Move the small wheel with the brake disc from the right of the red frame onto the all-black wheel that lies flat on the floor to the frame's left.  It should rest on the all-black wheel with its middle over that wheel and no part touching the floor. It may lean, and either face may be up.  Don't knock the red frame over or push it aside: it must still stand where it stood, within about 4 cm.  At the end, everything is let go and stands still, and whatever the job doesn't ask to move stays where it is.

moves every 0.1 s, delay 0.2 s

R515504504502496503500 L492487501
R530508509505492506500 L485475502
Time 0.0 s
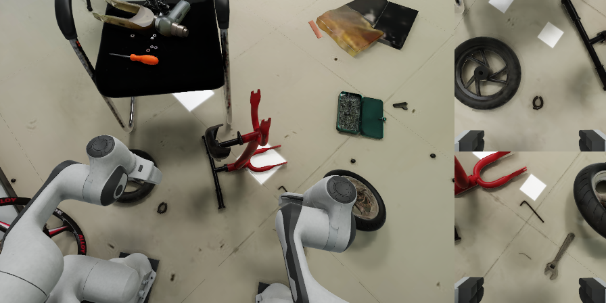C567 R568713283500600501598500482078e547630169 L422715312499600500597501477078e397630199

R550513514508487510493 L474457503
R563519518509484513493 L464444503
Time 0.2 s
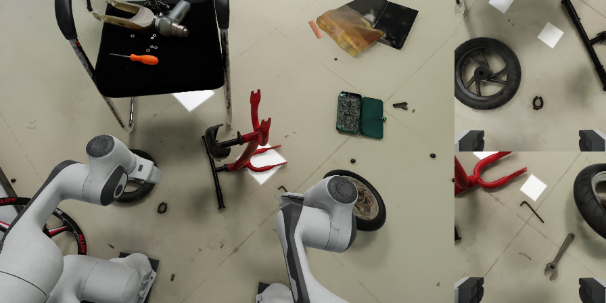C567 R571713284498600503599502484078e548629169 L422713313500600500598500478078e397630199

R570524521509482515500 L458436502
R570525524509481515500 L456433502500500500500
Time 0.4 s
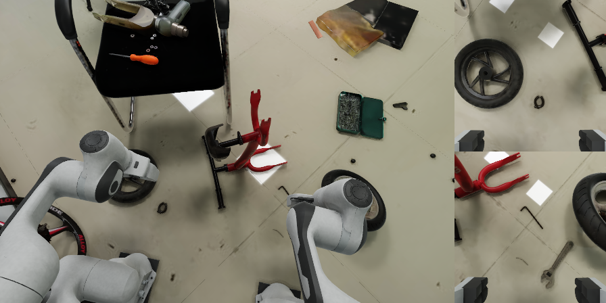C567 R579714285492599509599509492067e551629171 L418706314500600500598500478078e397630197

R569525528509481515493 L456434501
R568526531509481514493 L457435502
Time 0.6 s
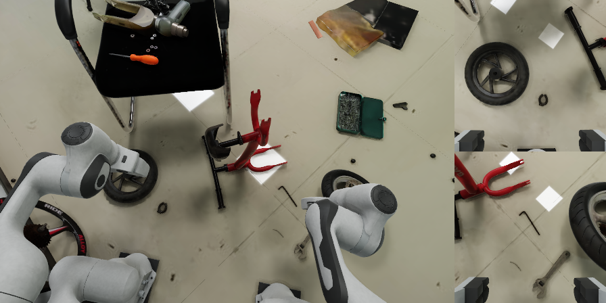C567 R588717286485598512599515500070e554627174 L413698314500600500598500479078e397631196

R568526532509481513493 L458437503
R569527532508481512500 L458437504
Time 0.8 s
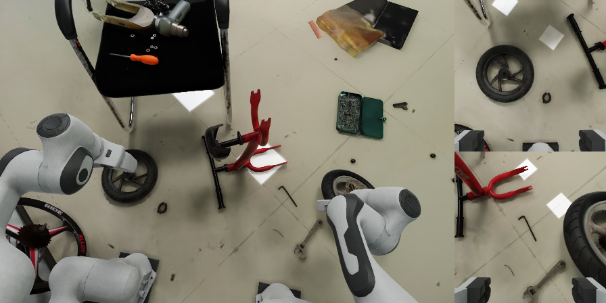C567 R598719288475595517597523510062e559625181 L407688315501600501598500479078e397632194

R570528530507480512495 L458437505498500501500
R571528530507479512495 L457438507
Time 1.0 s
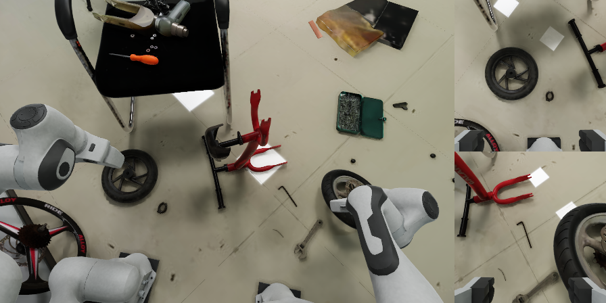C567 R610723292464591522592531523060e565624195 L400676315501600502598500479078e396632194

R572530530507479511500 L458440510497500501500
R573533530507479511500 L459442513497500501500
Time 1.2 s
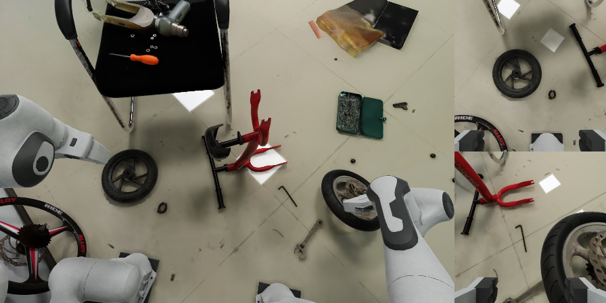C567 R617725294458588523589535531055e567624205 L395668314501600503598500480078e396632194

R574537529507479512494 L463449514496500501500
R574540527508479513494 L467455513496501502500
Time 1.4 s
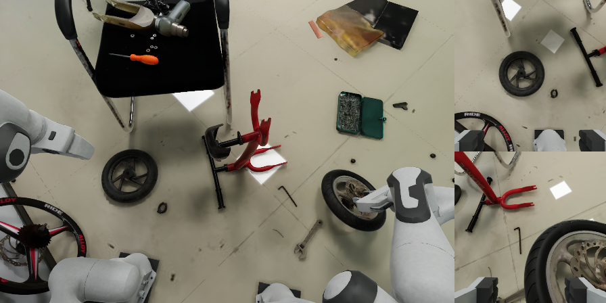C567 R627727297450583524583538541054e570627220 L390659314501600503598499480078e396631196

R567539525507481512495 L472464512496501502500
R559536523507483511500 L476470511496501502500
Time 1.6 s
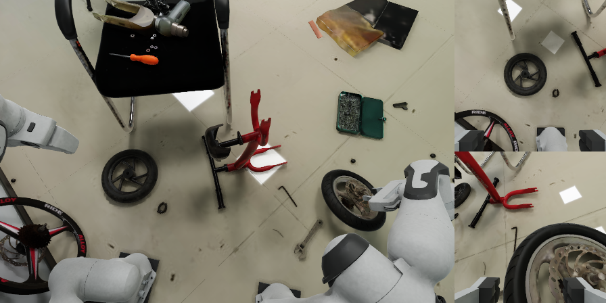C567 R640732301442578522575541553044e577636238 L384649315502600504598499481078e396629200

R545527520506486509500 L483481508496501501500
R534519518505488508500 L488490507496501501500
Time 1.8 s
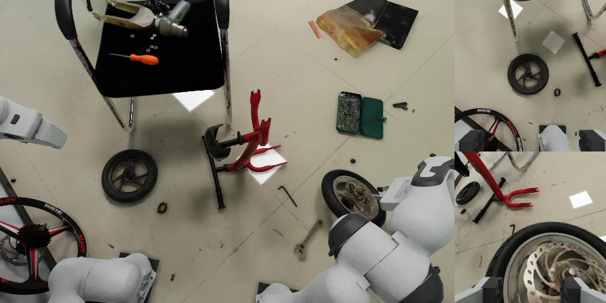C567 R650738303436574520568543560047e586646247 L381644316501600503598499481078e396628204

R520510514504492505500 L492497505497501501500
R511504510503495503500 L494500504497501501500
